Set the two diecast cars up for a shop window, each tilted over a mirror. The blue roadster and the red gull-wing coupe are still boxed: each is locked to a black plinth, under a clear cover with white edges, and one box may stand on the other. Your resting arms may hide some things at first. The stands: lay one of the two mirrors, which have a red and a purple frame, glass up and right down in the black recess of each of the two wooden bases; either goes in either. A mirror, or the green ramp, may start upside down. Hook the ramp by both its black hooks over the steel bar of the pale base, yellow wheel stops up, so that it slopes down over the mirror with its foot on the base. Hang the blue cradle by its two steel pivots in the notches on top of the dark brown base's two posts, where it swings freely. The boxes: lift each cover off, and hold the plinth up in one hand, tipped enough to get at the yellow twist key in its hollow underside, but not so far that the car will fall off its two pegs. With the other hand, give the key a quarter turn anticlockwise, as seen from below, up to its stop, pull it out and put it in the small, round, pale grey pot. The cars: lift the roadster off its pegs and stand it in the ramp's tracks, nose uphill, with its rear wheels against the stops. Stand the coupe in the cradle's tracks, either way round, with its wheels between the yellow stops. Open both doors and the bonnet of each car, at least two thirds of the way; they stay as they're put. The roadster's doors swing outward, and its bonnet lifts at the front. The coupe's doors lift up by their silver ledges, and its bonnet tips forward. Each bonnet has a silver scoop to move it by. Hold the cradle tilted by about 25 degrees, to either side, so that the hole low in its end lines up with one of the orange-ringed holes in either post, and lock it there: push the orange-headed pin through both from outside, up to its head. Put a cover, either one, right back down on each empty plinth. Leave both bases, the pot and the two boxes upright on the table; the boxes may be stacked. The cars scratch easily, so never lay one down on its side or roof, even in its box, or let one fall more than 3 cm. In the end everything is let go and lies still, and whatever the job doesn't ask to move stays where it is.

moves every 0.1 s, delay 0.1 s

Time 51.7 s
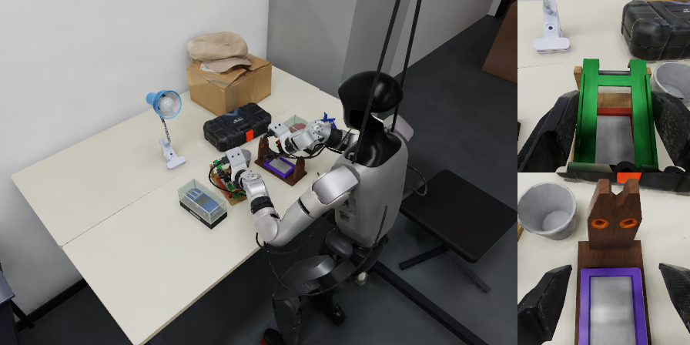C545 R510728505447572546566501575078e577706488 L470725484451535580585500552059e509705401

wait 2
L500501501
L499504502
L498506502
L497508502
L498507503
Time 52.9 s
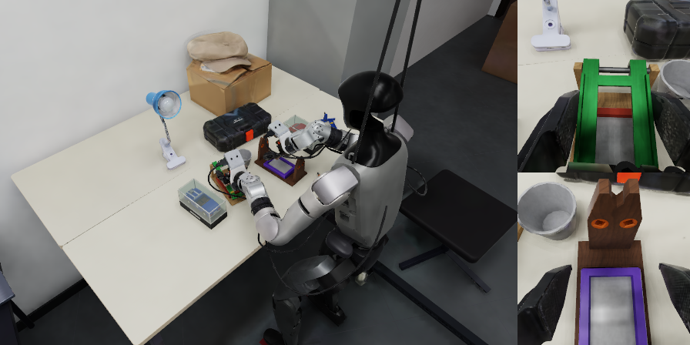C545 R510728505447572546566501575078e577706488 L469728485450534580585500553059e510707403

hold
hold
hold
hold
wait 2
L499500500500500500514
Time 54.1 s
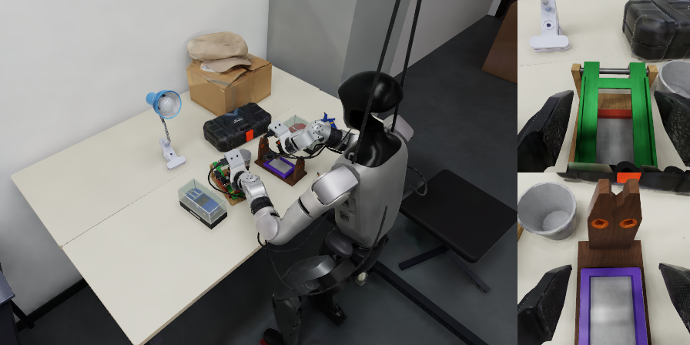C545 R510728505447572546566501575078e577706488 L469728485451534580585500553071e510706402

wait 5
L508496487
L515491475
L515489480
L513477478501499498500
L510471467499497497500
L504464459497495496500
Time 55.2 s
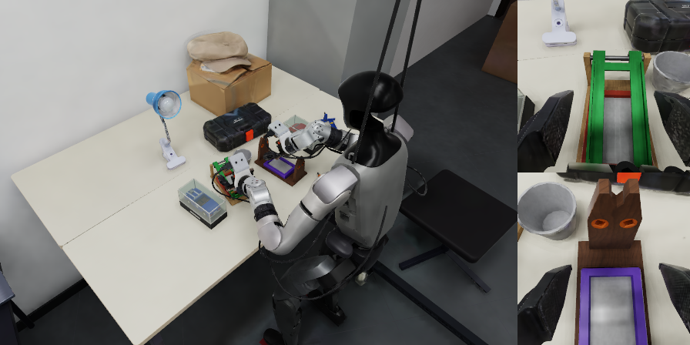C545 R510728505447572546566501575078e577706488 L473724475450536578584501554071e511704393

L499461463497494495500
L492466466496492494508
L490475466496492494508
L491484473497493495505
L488493471496493495500
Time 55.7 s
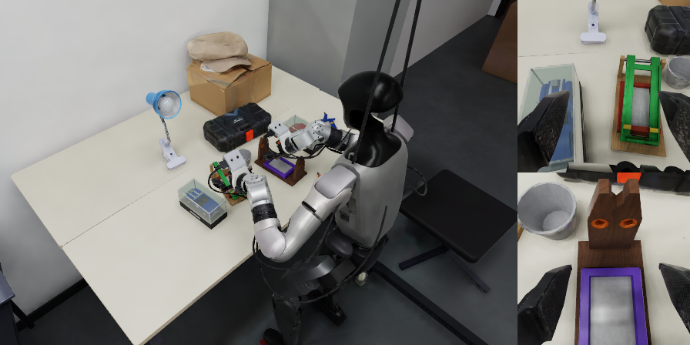C545 R510728505447572546566501575078e577706488 L471710459444544570578500562079e510694382

L486499469496492494500
L486503469495492494500
L488507476497493496500
L490512482498495497500
L492514484498496498500
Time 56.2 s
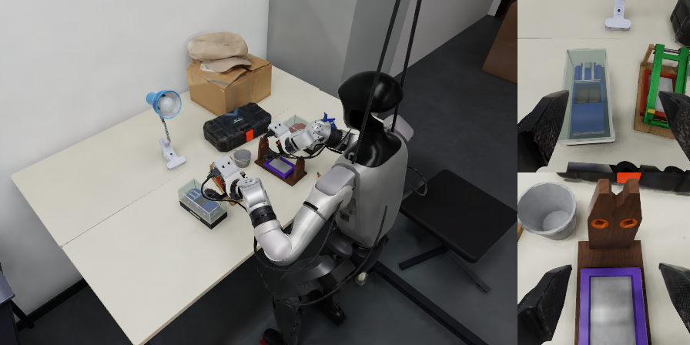C545 R510728505447572546566501575078e577706488 L467711448441552562572499569079e512689377

L492512486498496499500
L493509488499496500500
L494508490499496500500
L494508490499497500500
L495507491
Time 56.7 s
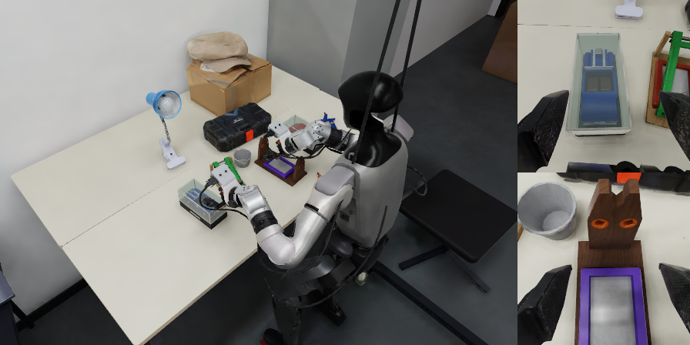C545 R510728505447572546566501575078e577706488 L465715444440554559570500571079e514690375

L495509490499497499500
L495508491499497499500
L496505493499497499500
L497504494
L499504495
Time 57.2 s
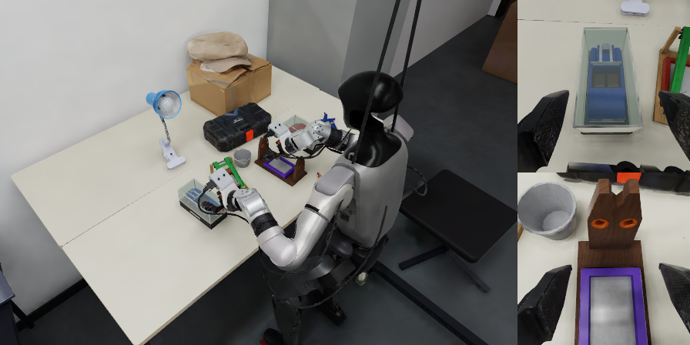C545 R510728505447572546566501575078e577706488 L464717442439554558569500573079e515691375

L499503496
L499503496
L499503496
L499503496
L499501498
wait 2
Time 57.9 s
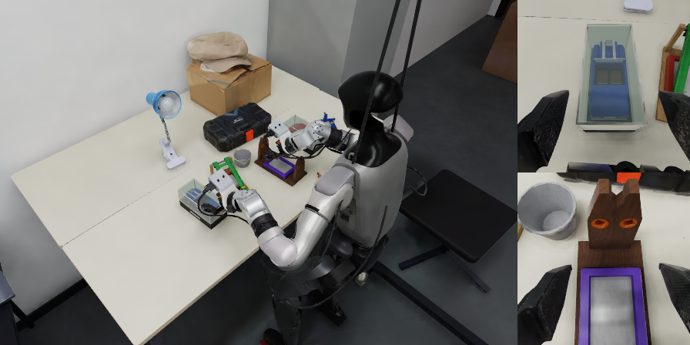C545 R510728505447572546566501575078e577706488 L463718441439555557568500573079e515691375

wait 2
L496508503
L493515506
L491518507
L492517505
L495511503
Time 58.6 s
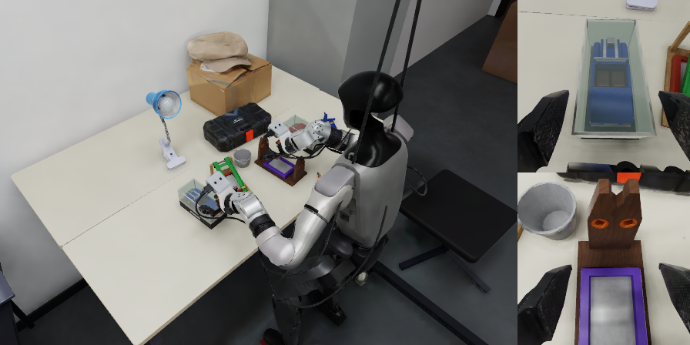C545 R510728505447572546566501575078e577706488 L461722443439555557567499574079e514693377

L497508502
L497506503
L496507504500500501500
L496507504
L497507504
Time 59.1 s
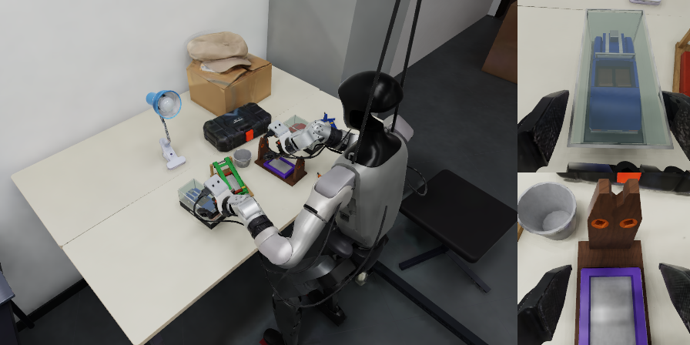C545 R510728505447572546566501575078e577706488 L459726443439556556567499574079e514695378

L497507504
L498504504
L499502502
hold
L500499502
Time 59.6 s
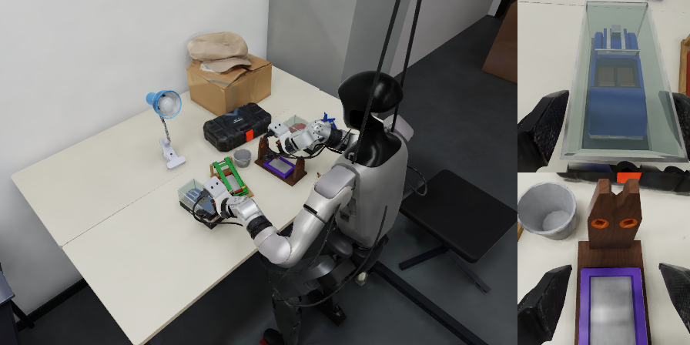C545 R510728505447572546566501575078e577706488 L458728444438556556567499575079e513696380

hold
hold
L500499502
hold
hold
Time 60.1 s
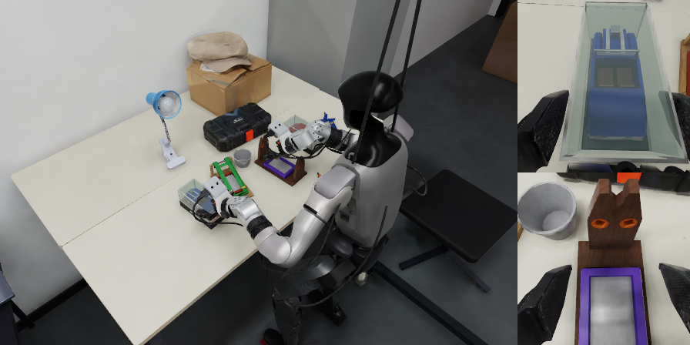C545 R510728505447572546566501575078e577706488 L458728444438555556567499574079e513696380

hold
hold
L500499500500499500460
L500500500500499500460
L500500500500500500460
L500500500500500500460
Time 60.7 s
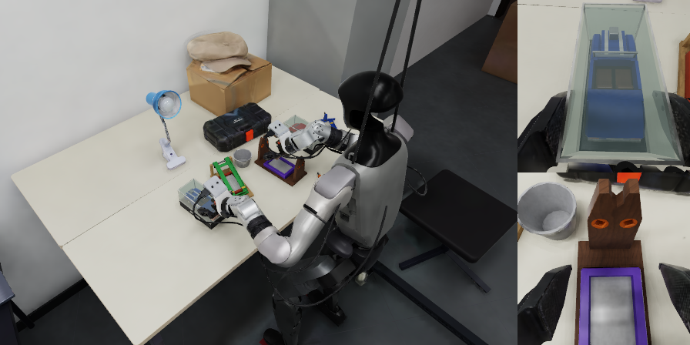C545 R510728505447572546566501575078e577706488 L458728445438555556567499574068e513696380

L500500500500500500460
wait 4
L500496500
L500491500
L500480500
L500470501
L499463502
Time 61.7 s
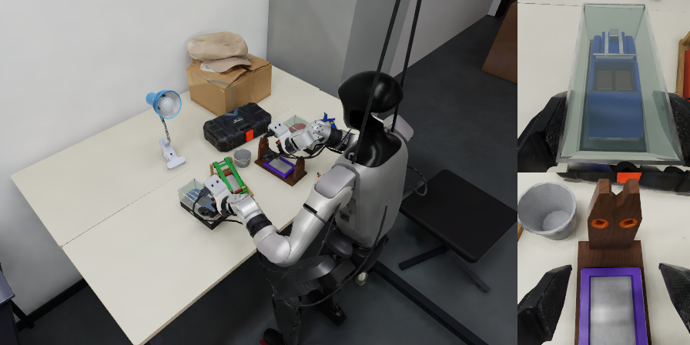C545 R510728505447572546566501575078e577706488 L459726444439557555567500574068e512695380

L499461503
L499468502
L499474502
L488479492
L477481481502501502490
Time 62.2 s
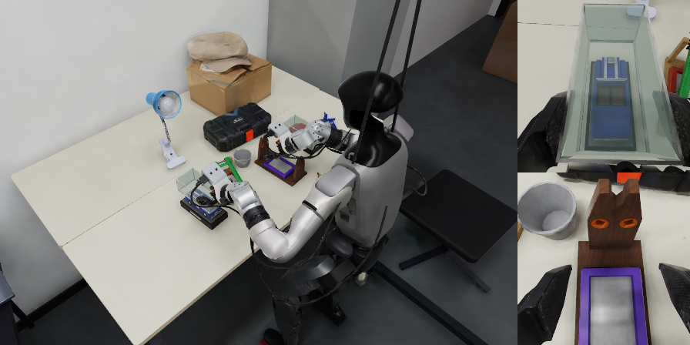C545 R510728505447572546566501575078e577706488 L459715444439557555568500574068e510689379

L469482473502501502490
L466489470501501503490
L465494472502501503490
L464498471502501503490
L466505471501501503490
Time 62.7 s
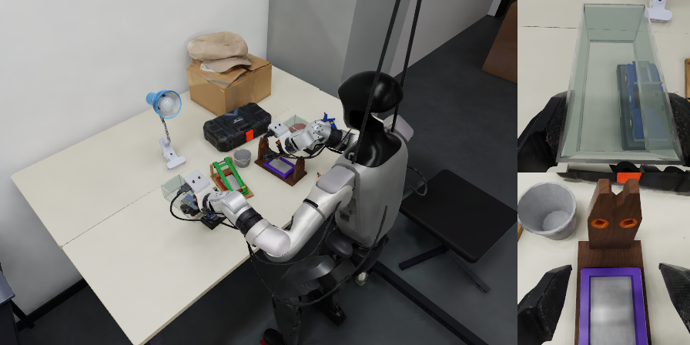C545 R510728505447572546566501575078e577706488 L448713433442557558570499572068e510684376

L469512472500501503490
L470515474501501503490
L479509483501501503490
L481514482
L483517483
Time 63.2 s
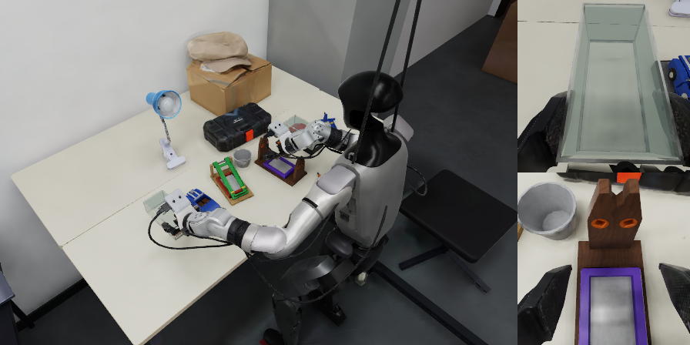C545 R510728505447572546566501575078e577706488 L437719423443556560571498570068e508685379

L480519482500501502490
L484517482
L489515487
L494514491
L497511496
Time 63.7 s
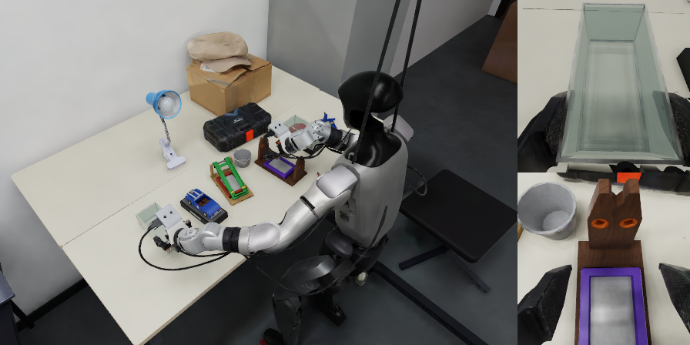C545 R510728505447572546566501575078e577706488 L431728418443556560572498570068e505689385

L497507497
L496505498
L496502499
L497502499
L498503499
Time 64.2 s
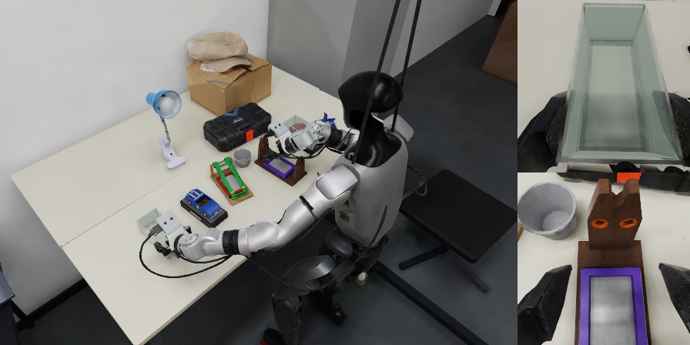C545 R510728505447572546566501575078e577706488 L431733417443556560572498570068e504691388

L498504501
L497501500
L498500500
hold
hold
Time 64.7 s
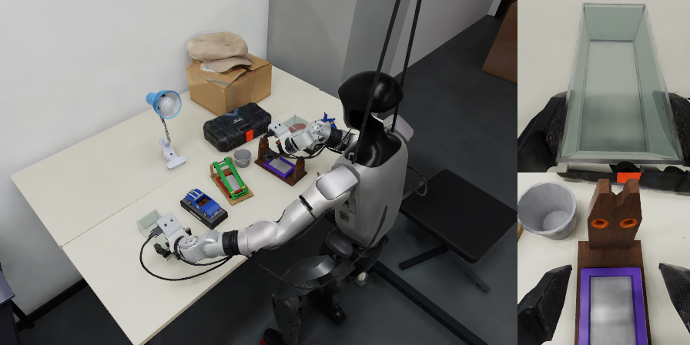C545 R510728505447572546566501575078e577706488 L430734417442555560572499570068e504692389

hold
L500499500500500501515
L500499500500500501515
L500499500500500500513
hold
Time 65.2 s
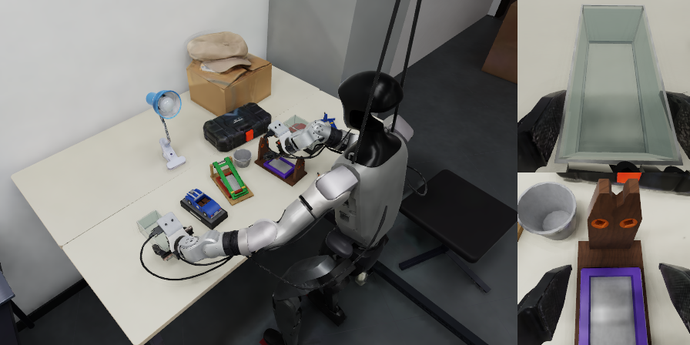C545 R510728505447572546566501575078e577706488 L430734417442555561572499569081e504692389

hold
L500501498
hold
hold
hold
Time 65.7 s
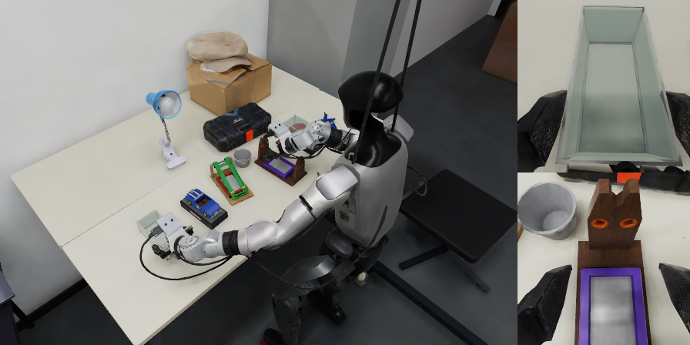C545 R510728505447572546566501575078e577706488 L430734417442555561572499569082e505691388

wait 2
L510490490
L520480481500501501500
L527460494506508505500
L527444514513514508500
L529436525516516510500
L532434530517516511500
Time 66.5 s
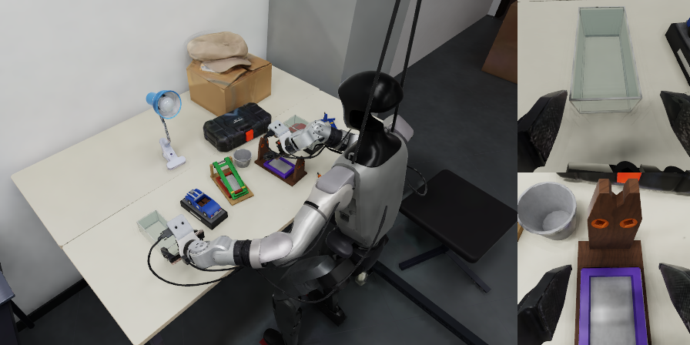C545 R510728505447572546566501575078e577706488 L441725410447553566577499563082e513686374

L530447534515512509500
L526459535513508507500
L524470533511504505500
L523489530507499501500
L520502531504495499500
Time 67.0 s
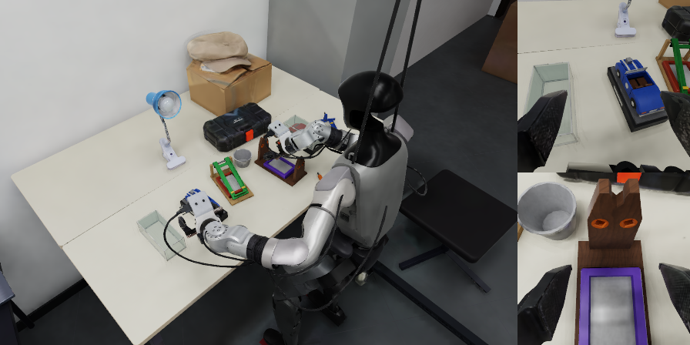C545 R510728505447572546566501575078e577706488 L454709425454537581586496551082e520681367

L519511531502492498500
L514510520500494498500
L510518515498493498500
L507524514496490498500
L508527516496490497500
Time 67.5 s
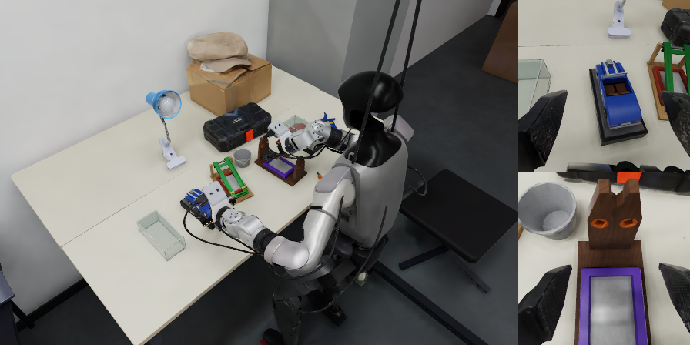C545 R510728505447572546566501575078e577706488 L461714436447538576580493559082e521685368

L507524511496492497500
L504521506495492499500
L502519502495493500500
L501516501495494501500
L500513500496495501500
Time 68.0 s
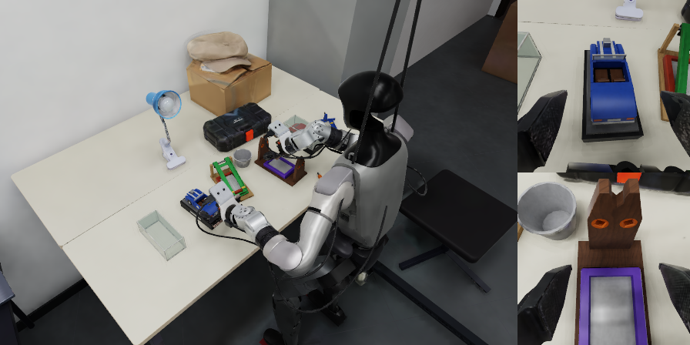C545 R510728505447572546566501575078e577706488 L463724440440545567573495569082e519691371

L500510500497495501500
L500509500498496501500
L500507500498496501500
L499507500498496501500
L499507500498496501500
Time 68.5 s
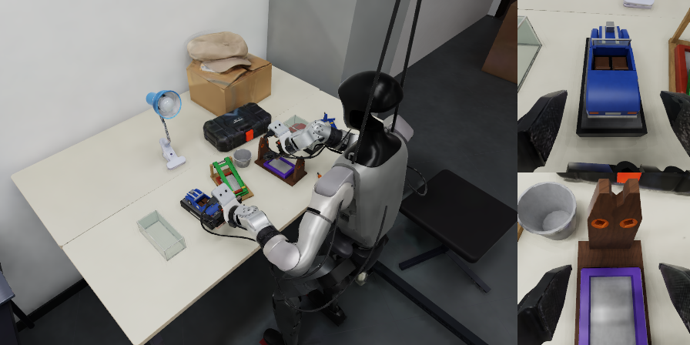C545 R510728505447572546566501575078e577706488 L463728441437547561569498573082e519694373

L499504500
L499502499
L499500498
L498499499
L499498499
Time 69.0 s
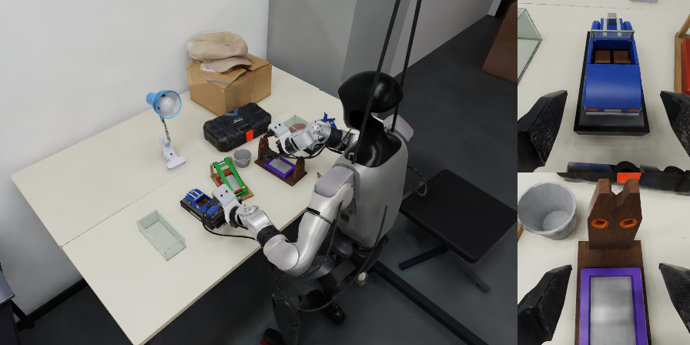C545 R510728505447572546566501575078e577706488 L463730441435549559567499574082e519695374

L499498499
L499497499
L499497500
L500498501
hold
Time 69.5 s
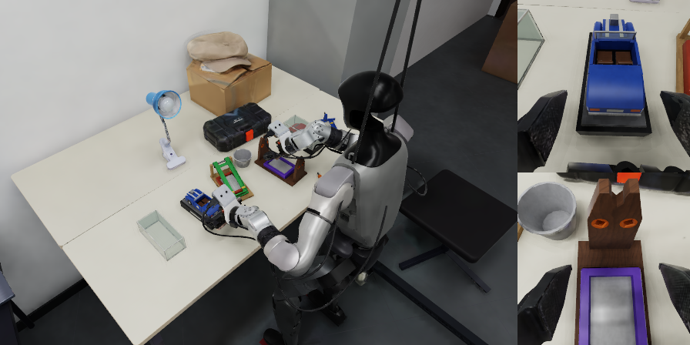C545 R510728505447572546566501575078e577706488 L463730441435548558566500575082e519696374

hold
L497507503
L494514506
L493518506
L495518504499501500500
L497513502
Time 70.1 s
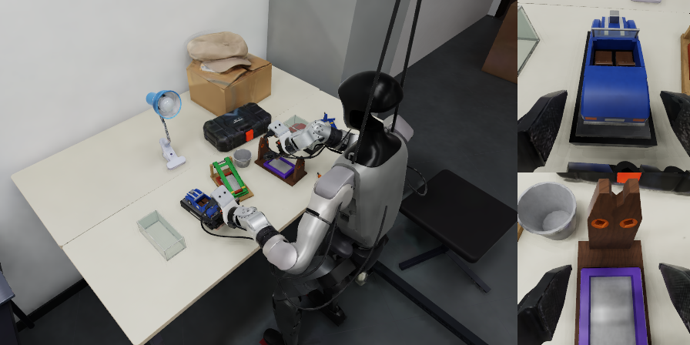C545 R510728505447572546566501575078e577706488 L461733443434547559566499575082e518699377

L497510502
L497509502
L497509503
L497509503
L497509503
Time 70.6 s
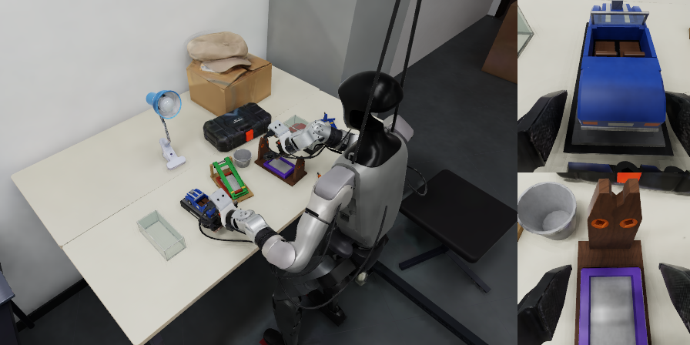C545 R510728505447572546566501575078e577706488 L459737444434547559566500575082e518701379

L497508503
L499505502
L500503501
L501502501
L501502501
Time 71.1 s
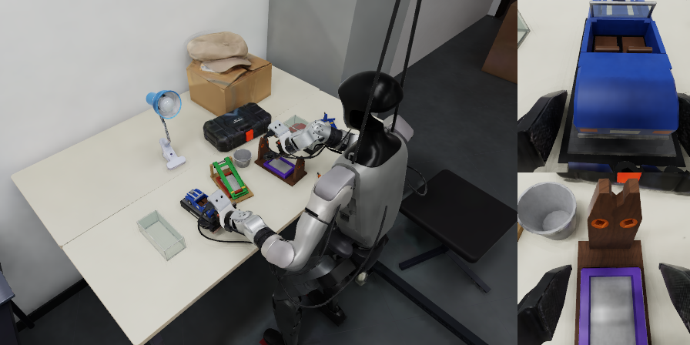C545 R510728505447572546566501575078e577706488 L458739444434547559566500575082e518702381

L501502501
L501502501
hold
hold
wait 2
L500499501500500500460
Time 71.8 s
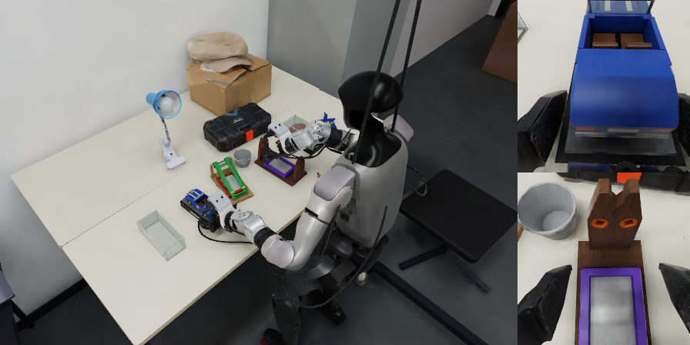C545 R510728505447572546566501575078e577706488 L458740444434547559567500574082e518702381

L500499500500500500460
L500500500500500500460
L500500500500500500460
L500500500500500500460
hold
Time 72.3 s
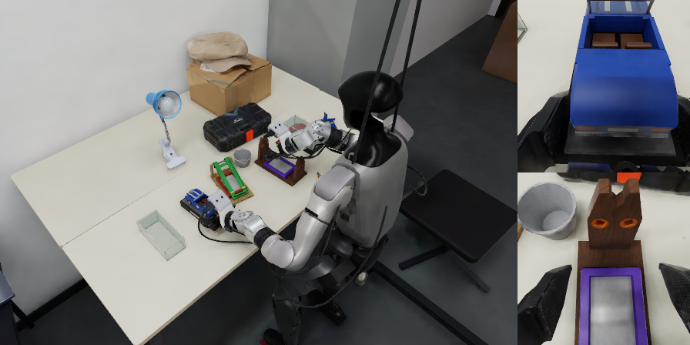C545 R510728505447572546566501575078e577706488 L458740445434547559567500574070e517702381

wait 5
R499487499504498506500 L500485500
R498473498509495512500 L500471500
R497465496512493517500 L500468501
R497464495513493518500 L497469503503500502490
R497466494512493518500 L506470513506506496490
R497468495512493517500 L514467521507512491490
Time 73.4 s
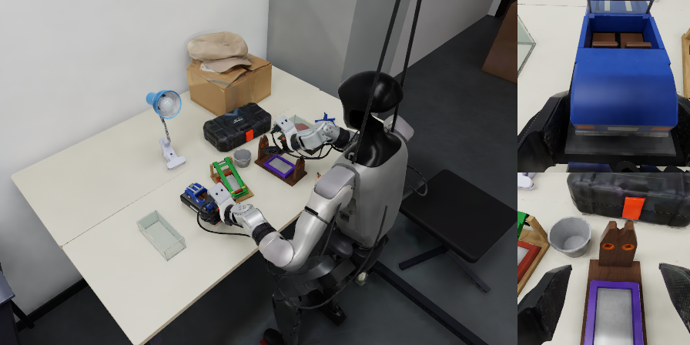C545 R509717504431554549559503580078e582707489 L460732444436550559568500573070e516697379

R497472496512493516495 L519463527509516489490
R497475496511494516495 L521463528510517488490
R498483497508496511500 L514473520507512492490
R499486498506497509489 L514473519507512492490
R500488499506497508490 L515470522508513491490
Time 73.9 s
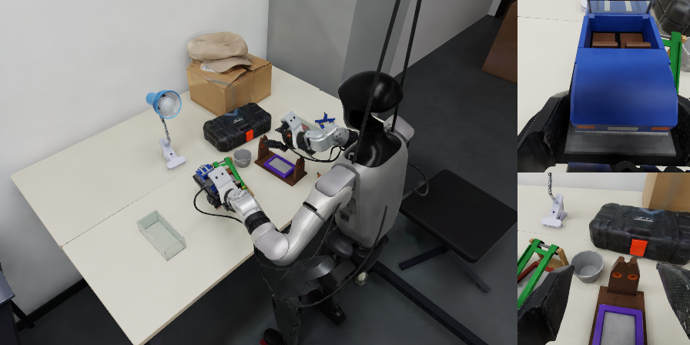C545 R508707502418531548551502586071e588707490 L468721454459552575580483557070e511691379

R501491500505498506495 L511474517507510492490
R499488498506497509500 L511474517507511491490
R499485497508496512500 L514472519507513490490
R500487499507497510500 L511474517507510492490
R500487498507497509489 L514477516506511490490
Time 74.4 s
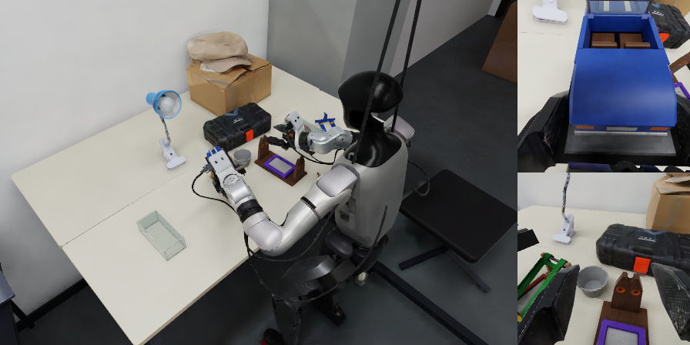C545 R507702501412516545546501589064e592707490 L474710463481549585587467538070e506687383

R500487498507496509489 L516474518506513489490
R501490499505498507494 L512475516506510491490
R500491500505498507489 L513477515506510490490
R500492500505498507490 L515474517507513489490
R501495500505498506495 L512475516507511491490e491501520
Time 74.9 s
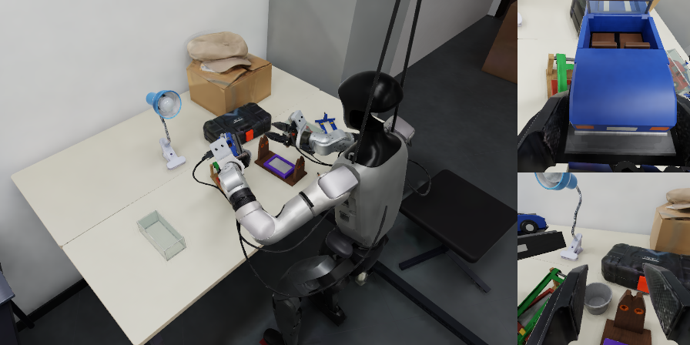C545 R507697499409502541541499591046e594707490 L481702470503545589586454521070e501684389

R501492499507497509500 L513476516507511489490e491501523
R500487498509496512500 L515474518506513488490
R500489499508497510500 L510473515507510492490
R501491499507497508488 L513476515506511491490
R501493500506498507488 L516475517506513489490
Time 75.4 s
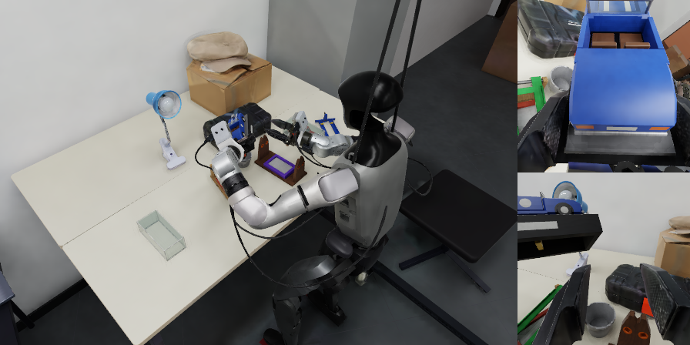C545 R506693498408485536537496593041e596708490 L488692477525536590581441501070e497683399

R501495501505499506494 L514474516507511491490
R501493499506498508500 L513476515506511490490
R501490497508496510500 L516473518506514489490
R501491498507496509500 L514473516507512490490
R501491498507496509494 L511477513505510491490
